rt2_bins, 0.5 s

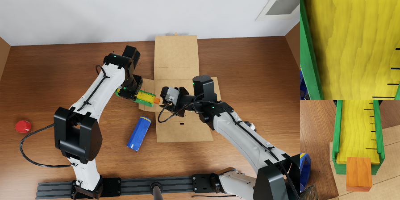R 321 -43 150, 34 77 -54, 93 -34 9, 50. L 372 77 109, 0 -16 -99, 92 -38 6, 47. Camera 68 20 797, 37 -1 -93, -4 -100 -1

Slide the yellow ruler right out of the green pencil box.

0 134 141 117 129 129 128 130 128 128 128 128 128 128 162
